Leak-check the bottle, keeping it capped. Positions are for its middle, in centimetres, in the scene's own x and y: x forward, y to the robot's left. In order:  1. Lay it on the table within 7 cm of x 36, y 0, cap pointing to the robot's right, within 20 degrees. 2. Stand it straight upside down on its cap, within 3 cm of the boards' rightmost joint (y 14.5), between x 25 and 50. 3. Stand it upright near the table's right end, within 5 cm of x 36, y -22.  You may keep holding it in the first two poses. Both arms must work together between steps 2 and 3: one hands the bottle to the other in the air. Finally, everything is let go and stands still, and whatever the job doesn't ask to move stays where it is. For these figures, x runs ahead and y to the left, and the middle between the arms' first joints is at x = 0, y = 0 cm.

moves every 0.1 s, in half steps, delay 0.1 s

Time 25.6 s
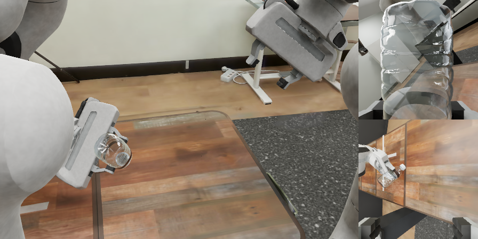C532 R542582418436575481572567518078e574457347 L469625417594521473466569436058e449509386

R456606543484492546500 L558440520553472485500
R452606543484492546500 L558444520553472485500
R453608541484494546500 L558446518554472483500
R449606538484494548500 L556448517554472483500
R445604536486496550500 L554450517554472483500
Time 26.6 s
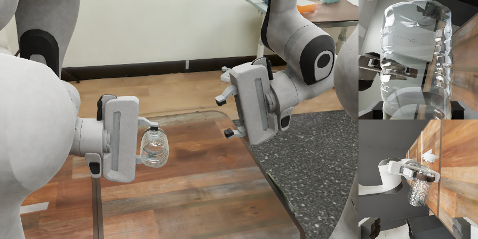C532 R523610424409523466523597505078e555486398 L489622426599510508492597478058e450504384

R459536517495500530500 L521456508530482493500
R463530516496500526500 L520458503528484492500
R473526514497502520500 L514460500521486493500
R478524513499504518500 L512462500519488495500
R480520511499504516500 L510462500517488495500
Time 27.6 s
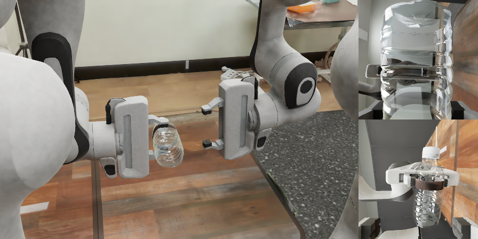C532 R513615425407504464504600500078e555499407 L494621428598503517497600495058e450505384

R492516509500504510500 L501468496511492496500
R494512509501504508500 L499468496509492495500
R496510510501504506500 L499468496509492495500
R496510510501504506500 L499468496507492495500
R496510510501504506500 L501468496507492495500
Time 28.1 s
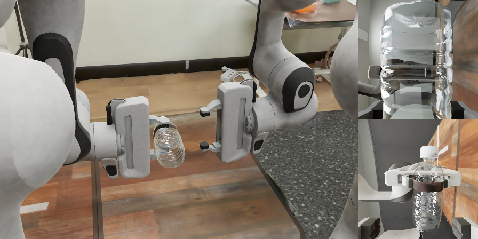C532 R512616425407502464503600500078e555501408 L494621428598503518498600497058e450505384

R496510510501504506500 L501468496507492495500
R496510510501504506500 L501468496507492495500
R496510510501504506500 L501468496507494495500
R497510508501504506500 L501468496507494495500
R499508506 L501468496507494495500
R500506502 L499470496507494497500
L499470496507494497500
L499470496505496497500
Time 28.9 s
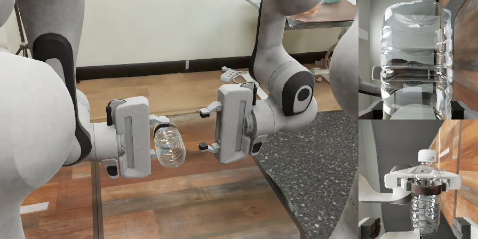C532 R512617426406500465500600500078e556503409 L494620428598502520498600498058e449505384

L501470496505496497500
L501470496505496497500
L501470496505496497500
L501470496505496497500
L498470498505496497500
L498472498
L498476498
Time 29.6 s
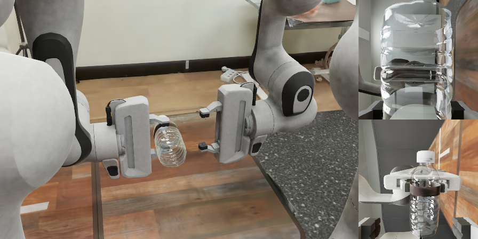C532 R512617426406500466500600500078e556503409 L494619428598501520500600499058e449504384

L498480498
L500484498
L500486498
L500490498
L500492500
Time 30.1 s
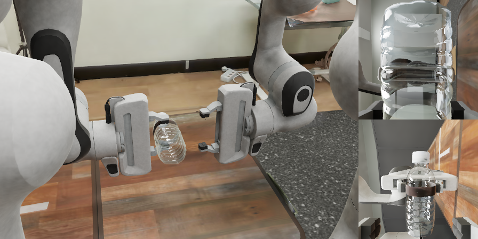C532 R512617426406500466500600500078e556503409 L494617428598500521500600499058e449503383

L500494500
L500494500
R471500489 L500494500
R447502479 L500494500
R432504472 L500494500
R431508466499498496500 L500494500
R439510466499498494500 L500496500
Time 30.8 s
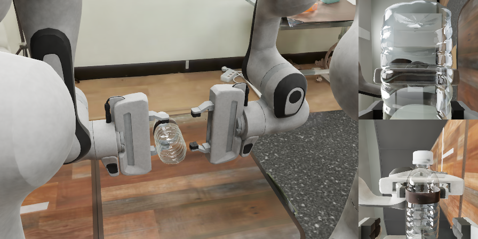C532 R504616425406497466497600500078e554504409 L494617428598500521500600500058e449502383

R451508467499500492500
R464508474499500492500
R475506480499500492500
R481504483501500492500
R482502485501500492500
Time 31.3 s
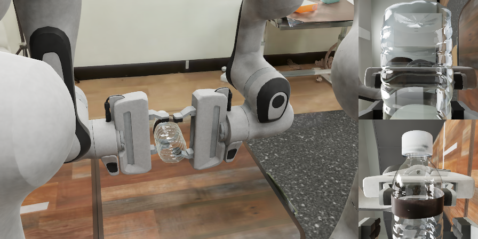C532 R497617421406497466497600499078e550504408 L494616427598500521500600500058e449502383

R483502483501500492500
R481502481501500492500
R481502481501500492500
R483500483501500492500
R488500484501500494500
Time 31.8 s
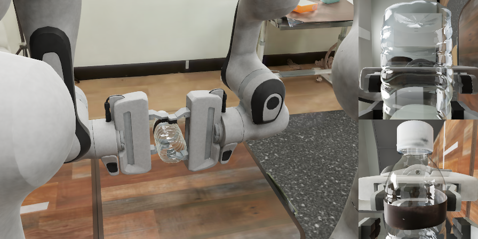C532 R493617420406497466497600499078e549504407 L494616427598500521500600500058e449502383

R494500487501500492500
R498500488501500492500
R500500490501500492500
R500500490501500492500
R500500490501500492500
R500500490501500492500
R500500490501500492500
R500500490501500492500
R500498490
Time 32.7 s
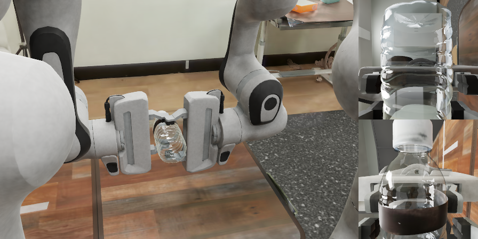C532 R493618420406498466499600499078e549503407 L494616427598500521500600500058e449502383

R499494492
R501494496
R500496498
hold
hold
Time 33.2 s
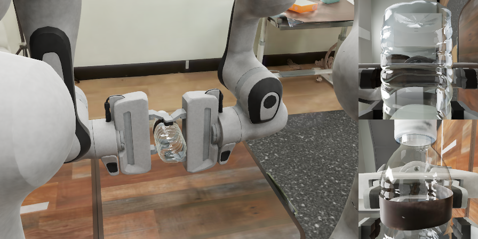C532 R492617418406500466501600499078e548501406 L494616427598500521500600500058e449502383

R502502502
R502502502
R502502502
R502502502
R502502502
R502502502
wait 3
R500502502500500502494
R500502502500498502494
R500502502500498502489
R500502502500498502489
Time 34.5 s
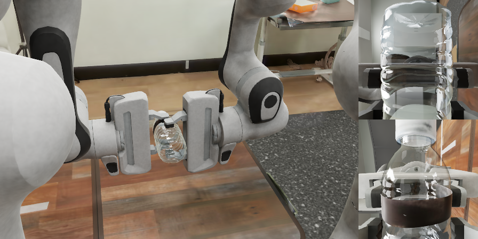C532 R493617419406501466501600499069e548501406 L494616427598500521500600500058e449502383

R500502502500498502489
R500500502500498502489
R500500502500498502494
R500500502500498502494
R500500502500498502494
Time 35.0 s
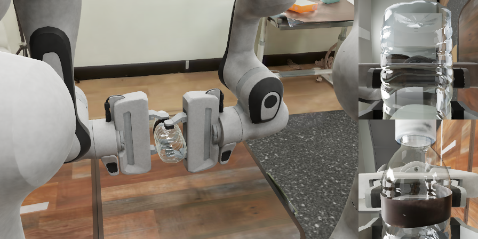C532 R493617419406501466501600499060e548501406 L494616427598500521500600500058e449502383

R500500502500498502504
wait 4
L500502498500500500521
L500502498500500500521
L500500498500500500516
hold
R503500496
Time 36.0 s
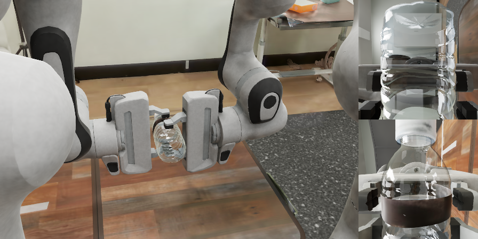C532 R492618419406500466500600499060e548502406 L495616428598500521500600500078e449502383

R503498496
R528498503 L469500493
R554498507 L439500486
R551498509 L439500486
R549496510508502501500 L423492475
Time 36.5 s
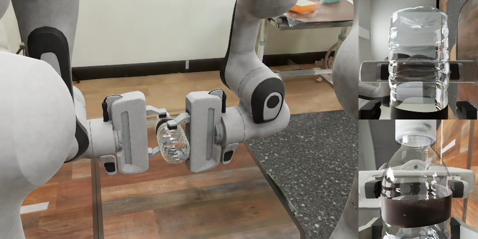C532 R497618419407501464501600499060e549502407 L490617428597501523499600500078e447502383

R539496509517504505500 L416486468
R536496506523502508500 L409482463500506498500
R528494503521502508500 L426482467
R532492503525502508500 L426474467
R538492504531502509500 L425466465
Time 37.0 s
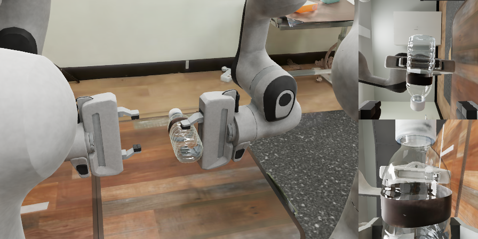C532 R502619421406502465499600509060e551502407 L475616426597500524500600500078e440501382

R544492503533502510500 L423460465500506500500
R554492505541502511500 L423452465
R562490506547502512500 L424444467
R566490505553504513500 L438442469
R568488505555504513500 L450442471
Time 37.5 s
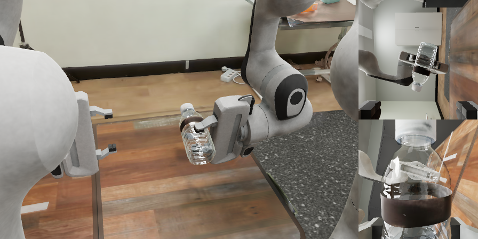C532 R511620422406505465493594533060e555502408 L461613423597499524500600501078e434500381

R568488503555504513500 L472452475
R567490499555502513500 L487460478498506502500
R565492497555502513500 L497468479498506502500
R565494497555504513500 L501472480496506501500
R564498494555504513500 L501474482496506501500
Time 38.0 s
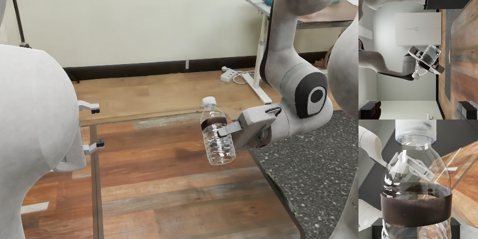C532 R523621424406509467485577562060e561502409 L458610422597499524500600502078e432498379

R564504492555504513500 L501474482496506501500
R560512490555504511500 L501474482496506501500
R559520489555504511500 L501474482496506501500
R553532486555504511500 L501474482496506501500
R549540488555502511500 L500476486
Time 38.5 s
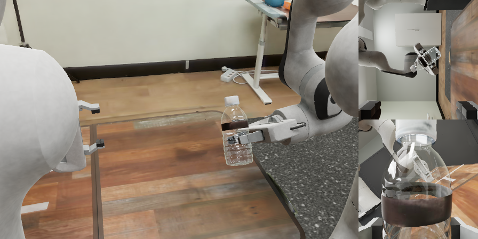C532 R532623424405511471481554582060e566503410 L458609421597500523500600502078e432497379

R542550489555502511500 L498480489
R536556494557502511500 L499488494
R527560498555502511500 L501496496
R518564501555502511500
R508558501549502510500 L500504500
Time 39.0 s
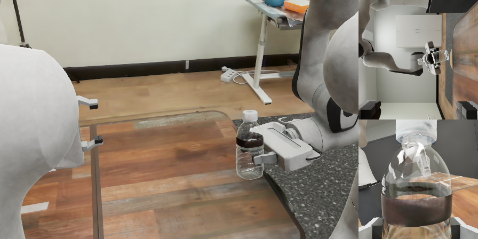C532 R540633422404513476478519596060e571509412 L458606420598500522500600501078e432494377

R501550504543502509500 L500504500
R499542506527504507500 L500504502
R497536508518504503500 L500504502
R496532510510504502500 L502504502
R496528510508506501500 L502504502
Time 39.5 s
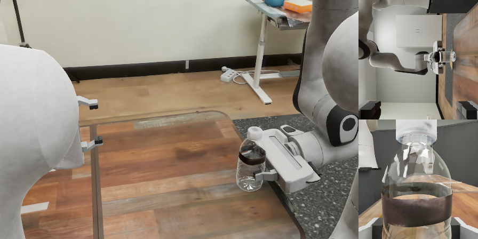C532 R541640421404513476476503597060e574516415 L458606419598500522500600500078e432494377

R496524510506506501500 L502504502
R499522508506506501500 L502504502
R499520508506506499500 L502504502
R499520508506506499500 L500504502
R499518508506506499500 L500504502
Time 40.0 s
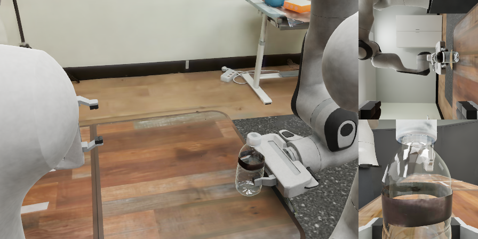C532 R541644422404513476476503597060e574520415 L458606419598500522500600500078e432494377

R497518508506506501500 L500504502
R497514508506508501500 L498504502
R497510508506508501500 L498504502
R499506508506508501500 L498504502
R499506508504506501500 L500504502
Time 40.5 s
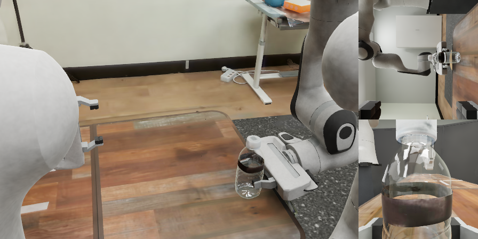C532 R541645422404513476476502597060e575521416 L458606419598500522500600500078e432494377

R497506506504506499500 L500504502
R497506506504506499500 L500504502
R497506506504506499500 L500504502
R497506506504506499500 L500504502
R497506506504506499500
R499506506504506499500
R499506504504506499500
R500506502
R500506500
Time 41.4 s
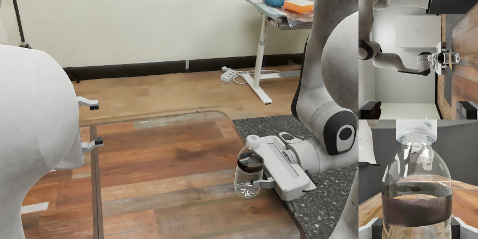C532 R540645423403512478478501598060e576522416 L458606419598501522499600500078e432494377

R500506500
R500506500
R500506500
R500506500
R500506500
R500506500
R500506500
R500506500
R500504500501502496519
R500502500500502498519
R500500500500502498515
R498494500
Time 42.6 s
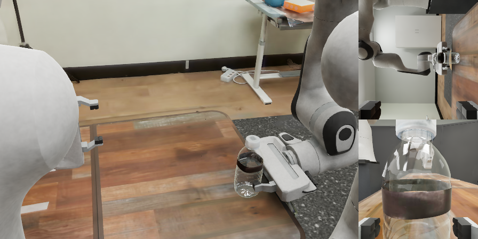C532 R541647423403514478478500598079e577522415 L458606420598501521499600500078e432494377

R522488504
R543484509
R571472514
R590462519
R590454517
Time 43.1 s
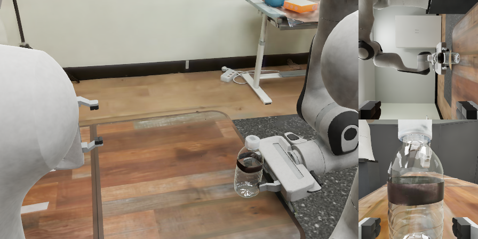C532 R547647424403516481481500598078e580521415 L458607420598501521499600500078e432494377

R592436517497496506500
R590422517497494506500
R577416515495492503500
R565414513493492503500
R545420508491492503500
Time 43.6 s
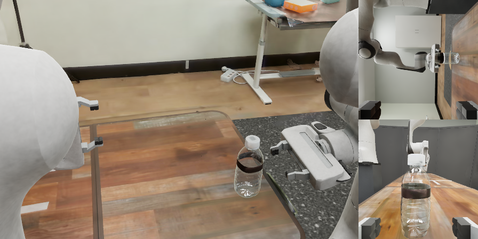C532 R563639428403515482482497598078e587517413 L458607420598501521499600500078e432495377

R532426501491494503500
R519442495491494503500
R510456489491494503500
R505464485491494505500
R501468482491494505500
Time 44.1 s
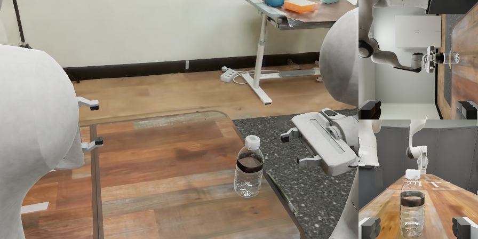C532 R567633431403516482481497598078e589513411 L458607420598501521499600500078e432495377

R501468482491494505500
R503468484491494505500
R503468484491494505500
R503468484491494503500
R503468484491494503500
R503468484491494503500
R502468486491494503500
R502468486491494503500
R502472488493496503500
R504476490493498503500
R504478490493498503500
